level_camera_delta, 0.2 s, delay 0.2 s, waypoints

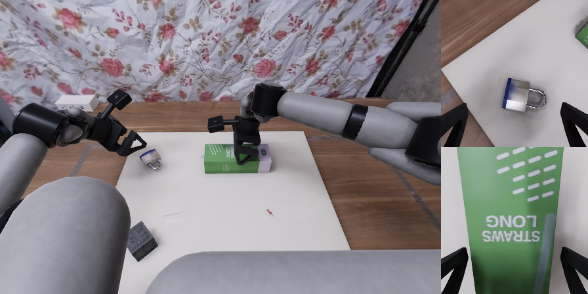R 58 481 453, -17 98 -1, -1 1 100, 89. L -249 424 450, 42 74 52, 78 1 -63, 89. Base. Camera 557, 0 72 70, 100 0 0

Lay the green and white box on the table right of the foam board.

R498520498499501500490 L499500499500500499500 B500500500
